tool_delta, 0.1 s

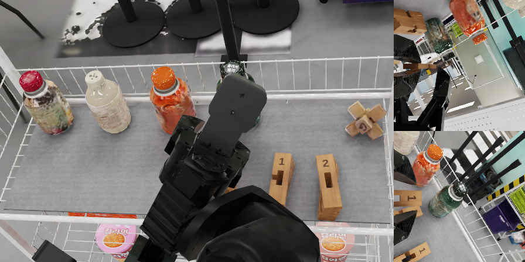R -90 595 434, 4 62 78, 81 44 -39, 41. L -123 607 380, 47 -8 88, 37 -89 -27, 8. Camera 733, -16 79 59, 98 19 0

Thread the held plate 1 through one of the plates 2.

R503503475499500499493 L502500500500500500492
